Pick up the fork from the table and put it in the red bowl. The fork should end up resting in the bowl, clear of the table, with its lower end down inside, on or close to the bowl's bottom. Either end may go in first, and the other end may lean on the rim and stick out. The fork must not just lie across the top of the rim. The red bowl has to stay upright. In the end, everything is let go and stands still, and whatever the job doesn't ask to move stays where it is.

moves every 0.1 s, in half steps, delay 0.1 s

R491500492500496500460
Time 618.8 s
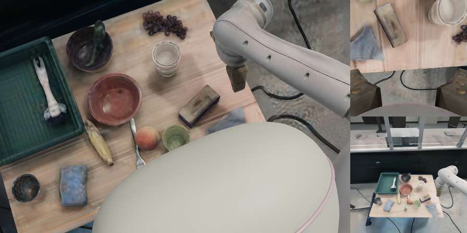C573 R536768370496599511535512407153e585668288

R484502482500490500460
R479500478500488500460
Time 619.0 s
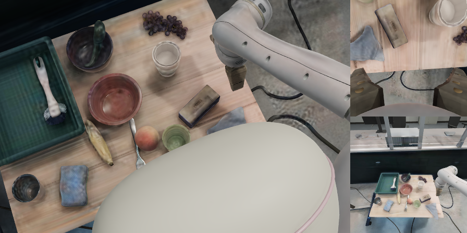C573 R534768368495599510538511408120e585667287

R481498479501490498460
R479498478501490498460
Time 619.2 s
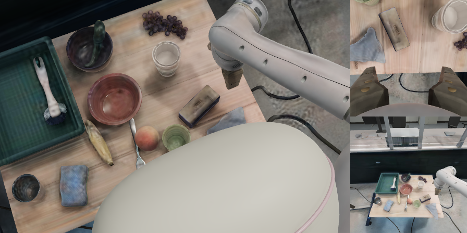C573 R532768366495599510541511410091e585667287

R480498481500490500460
R480500481500488500472
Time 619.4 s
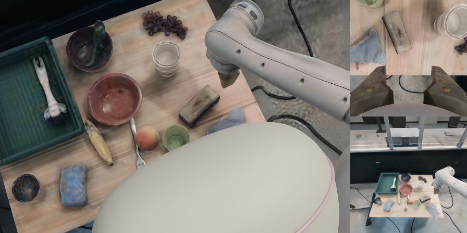C573 R530769364495599510545511411061e585666286

R480502481501486498487
R481502479501486498500
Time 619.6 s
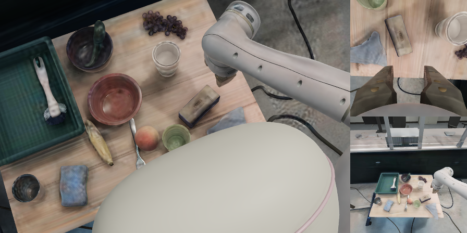C573 R528769362495599509549510413049e584666286

R478500480500486500500
R478500480500486500500
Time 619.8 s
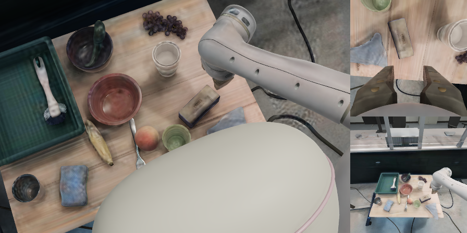C573 R526769360495599509553510416049e584665286

R482500481500488500500
R482502481501488498500
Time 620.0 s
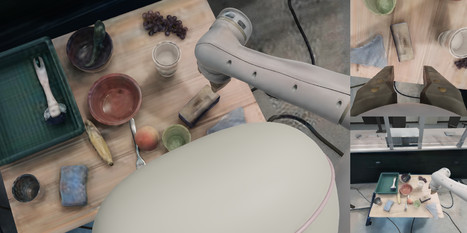C573 R524770358495600509557510418049e584665286

R482504481501486498500
R478504480501484498500
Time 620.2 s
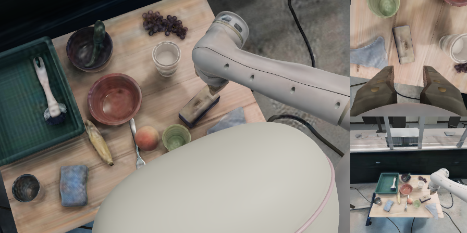C573 R523770356495600508560510421049e584665286

R476504479500484500500
R476504479500484500500
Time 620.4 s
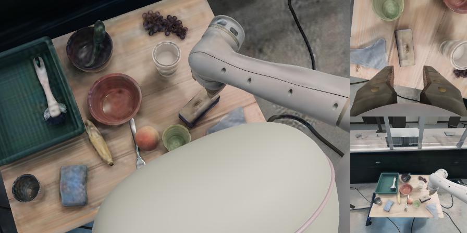C573 R521771354495600508565509424049e583665286

R478504480499484497500
R478504480499484497500
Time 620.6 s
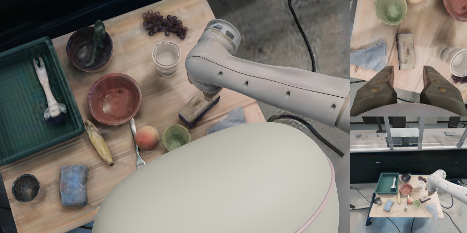C573 R519771352495600507569509428049e583665286

R478506480501484498500
R479506478500482500500
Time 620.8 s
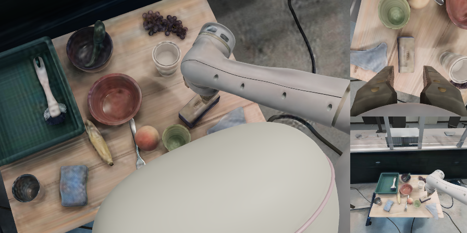C573 R517772350496600507573508432049e582665286

R482504481500484500500
R481504483500486500500
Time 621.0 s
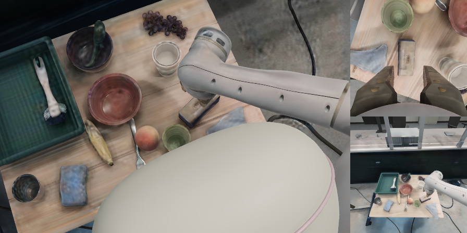C573 R515773348495600506576508436049e582664286

R480506481501484498500
R476508479501482498500
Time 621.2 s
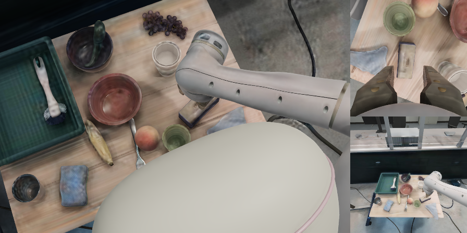C573 R513774346495600506580507440049e581664287

R476508479501482498500
R482506486500486500500
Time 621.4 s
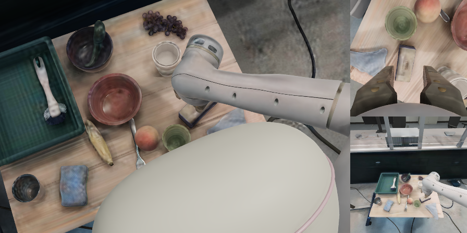C573 R511775344496600506583507445049e581664287

R483506484500486500500
R480508481501484498500
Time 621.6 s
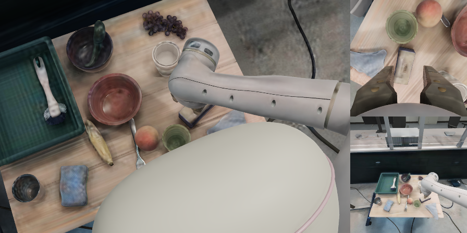C573 R510775343495600506586507449049e580665288

R476510479499482497500
R476508479498482499500
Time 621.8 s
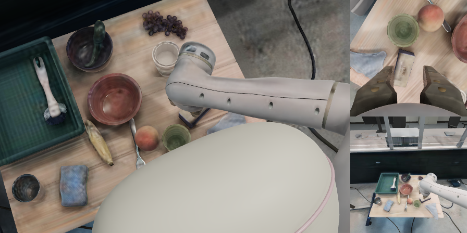C573 R508776341496600505589506454049e579665288

R483508484500488500500
R484510482500488500500
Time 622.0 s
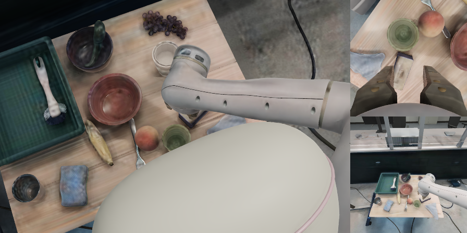C573 R506777339496600505591506458049e579665289

R482512481499484497500
R478512480499482497500
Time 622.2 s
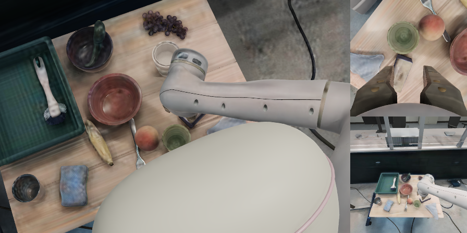C573 R505778337496600504593505463049e578665290

R479512478498482499500
R484510482500486500500
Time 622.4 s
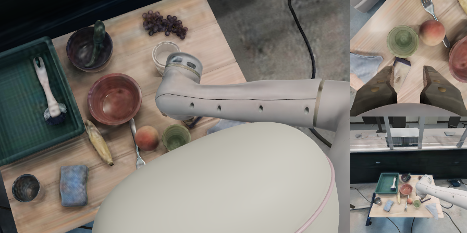C573 R503779335497600504595504469049e577665291

R483510484500486500500
R480512481500484500500
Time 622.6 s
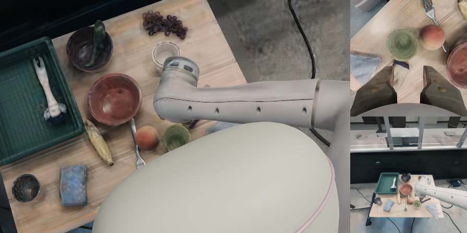C573 R502780334497600504596504473049e576665291

R476514479498484499500
R479514478499482497500
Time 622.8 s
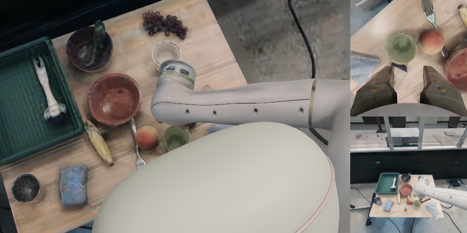C573 R499781332497600503598504478049e575666293

R482512481501484498500
R482512481500486500500
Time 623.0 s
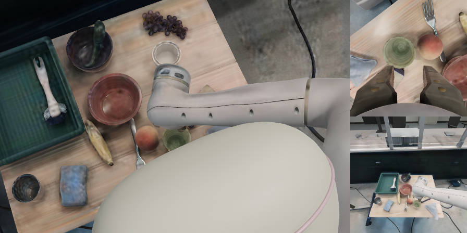C573 R498782330497600503599503484049e574666294

R480514481498486499500
R479516478498484499500
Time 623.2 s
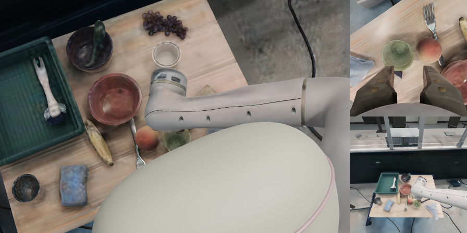C573 R496783328497600503599503488049e573667295

R479516478499482497500
R480514481501484498500
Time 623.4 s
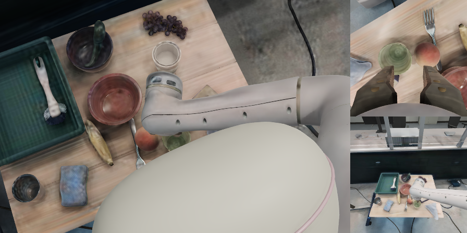C573 R494785326498600502600502494049e572667297

R478514480500484500500
R481516479498486499500
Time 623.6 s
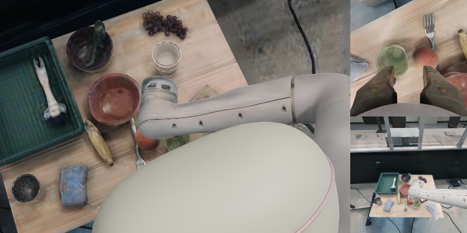C573 R492786325498600502600502499049e570668298

R481518479498486499500
R479516478500486500500
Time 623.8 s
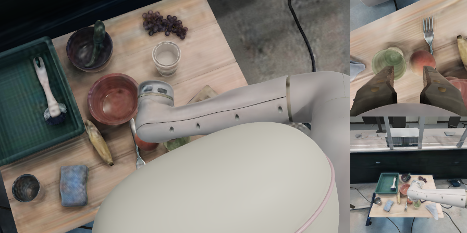C573 R491788323498600502600502504049e569669300

R479516478500486500500
R482514481498488499500
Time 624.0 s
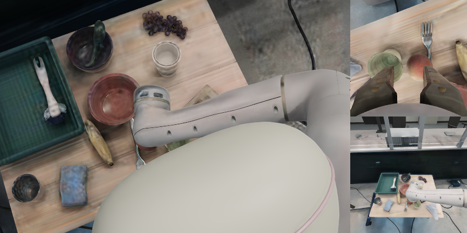C573 R489789321498600502600501508049e568669301

R482516481498488499500
R482518481500490500500
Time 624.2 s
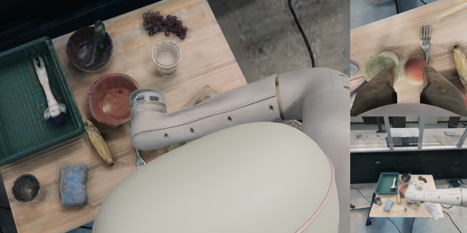C573 R487791319499600501599501512049e566670303

R480520481500492500500
R482518481500492500500
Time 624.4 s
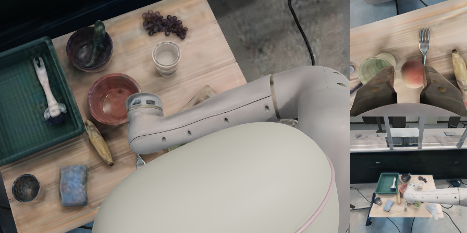C573 R486792318499600501599501514049e564671304

R481518479498490499500
R483518480498492499500
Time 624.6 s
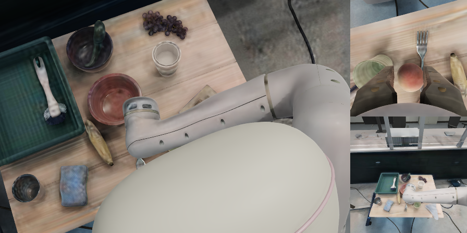C573 R484794316499600501598501517049e563672306

R482518481500492500500
R487514486500494500500
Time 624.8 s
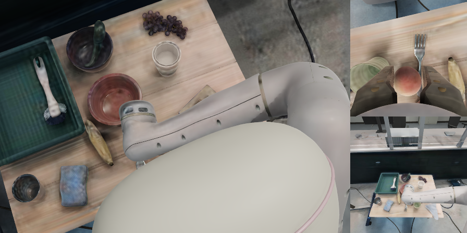C573 R483796314499600501598501520049e561673308

R488514488
R489516491
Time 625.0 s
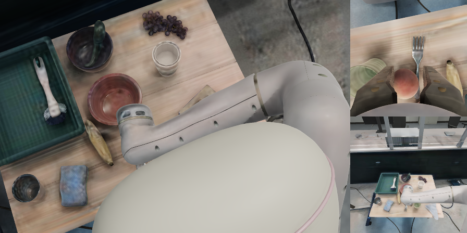C573 R481797313499600501598501521049e559674309

R491516490
R493516491
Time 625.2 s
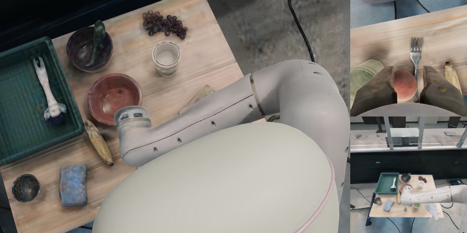C573 R480798312499600501598501521049e558675310

R493514491
R495514491
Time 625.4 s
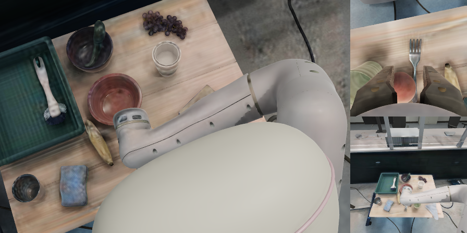C573 R480800312499600501598501521049e557676311

R494512493
R494512493
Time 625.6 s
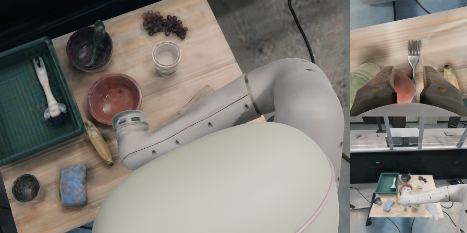C573 R479801311499600501598501521049e557676312

R494510493
R496510494
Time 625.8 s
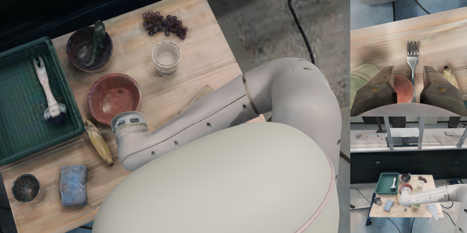C573 R479802311499600501598501521049e556677313

R495510496
R495510496
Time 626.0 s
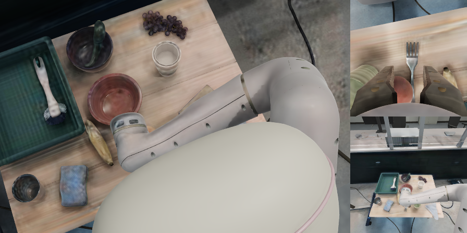C573 R478802310499600501598501521049e555677313

R496510494
R496510494
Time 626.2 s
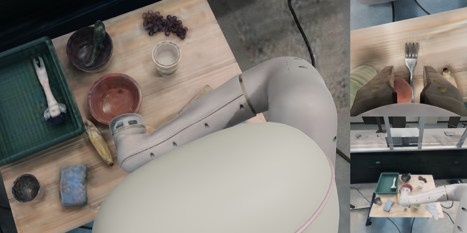C573 R478803310499600501598501521049e555678314

R496510494
R496510494
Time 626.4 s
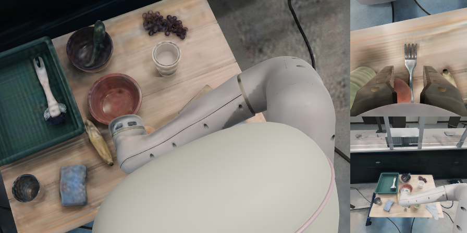C573 R478804309499600501598501521049e554679314

R496510494
R495510496
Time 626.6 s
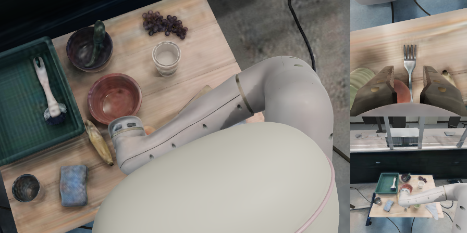C573 R477805309499600501598501521049e553679315

R497506497
hold
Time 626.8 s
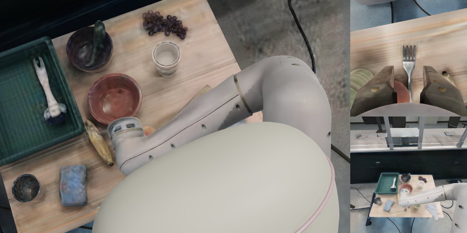C573 R477805309499600501598501521049e553679315

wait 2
R500512500
R500522500
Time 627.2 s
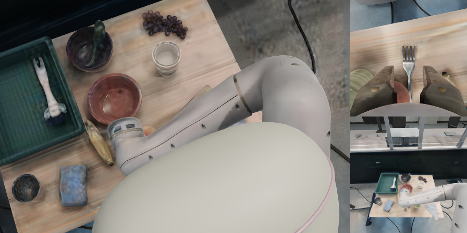C573 R477806309499600501598501521049e552680316

R503528499
R501526498
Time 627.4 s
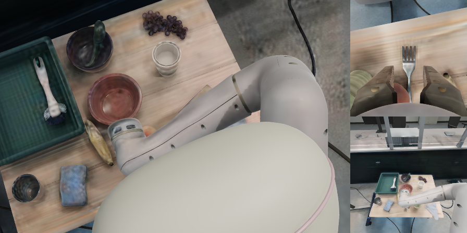C573 R477809309499600501598501521049e552682317

R500522500
R500518500
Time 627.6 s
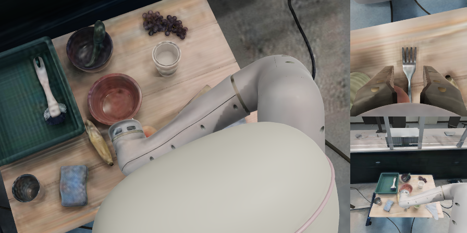C573 R477811309499600501598501521049e551683318

R500512500
R500512500
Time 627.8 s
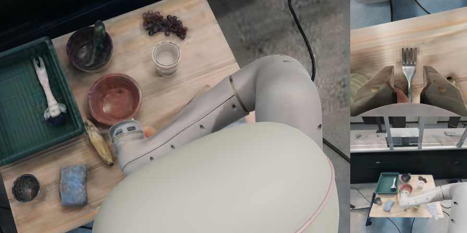C573 R477812309499600501598501521049e551684319

R500512500
R500514500
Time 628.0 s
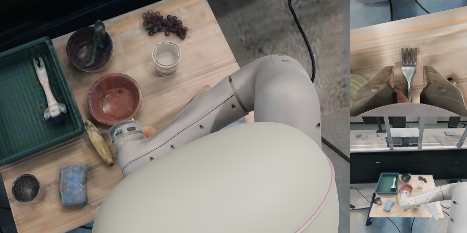C573 R477813309499600501598501521049e550685320

R500514500
R501512498
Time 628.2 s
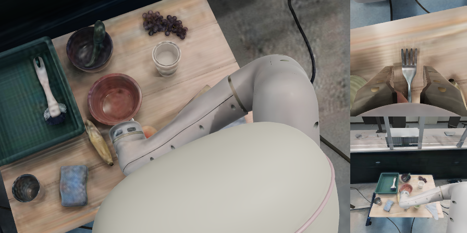C573 R477815309499600501598501521049e550686320

R501510498
R500510500
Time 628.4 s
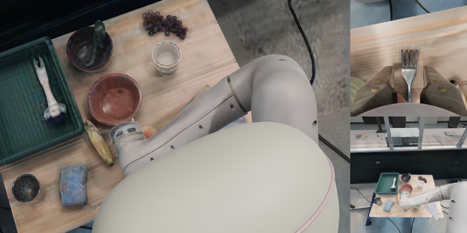C573 R477815309499600501598501521049e550686321

R500510500
R500510500
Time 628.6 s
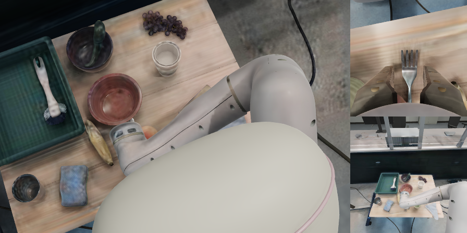C573 R477816309499600501598501521049e549687321

R500510500
R500512500
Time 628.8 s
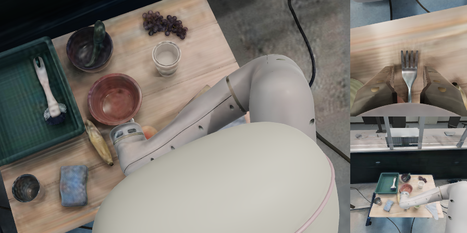C573 R477817309499600501598501521049e549688322

R500512500
R500512500
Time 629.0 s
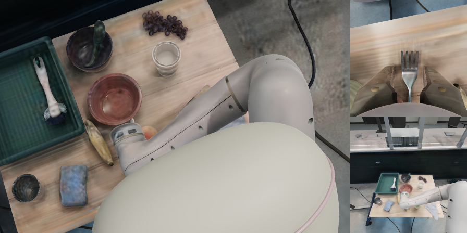C573 R477818309499600501598501521049e549688322

R500512500
R500514500500500500460
